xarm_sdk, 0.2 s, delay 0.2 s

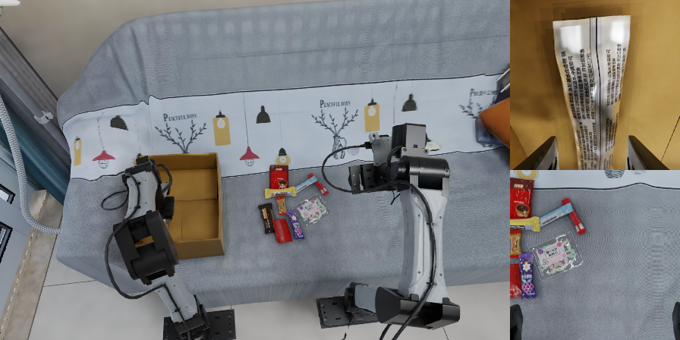R 273 -271 303, 48 1 -88, 2 -100 -1, 98. L 321 339 72, -12 12 -99, -1 -99 -12, 45. Camera -89 48 985, 53 -3 -85, -10 -99 -3
right.set_servo_cartesian([273.1, -271.1, 303.4, -179.5, -28.4, 0.7])
right.set_gripper_position(850)
left.set_servo_cartesian([321.1, 339.3, 72.2, -173.3, 7.2, 0.0])
left.set_gripper_position(393)

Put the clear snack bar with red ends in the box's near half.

right.set_servo_cartesian([273.0, -271.1, 303.4, -179.5, -28.4, 0.6])
left.set_servo_cartesian([326.8, 290.8, 151.4, -173.8, 3.5, 0.0])
left.set_gripper_position(395)
